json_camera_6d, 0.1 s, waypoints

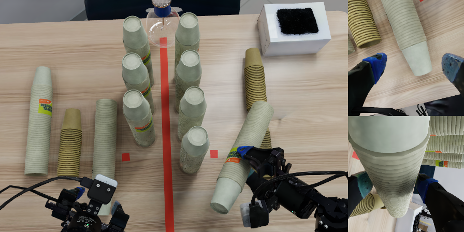R 134 88 672, -64 -41 65, -20 -73 -66, 51. L -159 173 708, 0 -26 97, 91 41 11, 68. Camera 818, 0 -31 -95
{"right": {"position": [0.134, 0.088, 0.672], "rotation": [-0.743, 0.548, -0.385, -0.196, -0.728, -0.657], "gripper": 0.051}, "left": {"position": [-0.159, 0.173, 0.708], "rotation": [0.422, -0.876, -0.232, 0.906, 0.409, 0.107], "gripper": 0.068}}

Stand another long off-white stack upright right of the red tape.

{"right": {"position": [0.091, 0.123, 0.638], "rotation": [-0.729, 0.077, -0.681, 0.274, -0.878, -0.392], "gripper": 0.040}, "left": {"position": [-0.164, 0.162, 0.699], "rotation": [0.837, -0.514, -0.187, 0.547, 0.794, 0.265], "gripper": 0.068}}
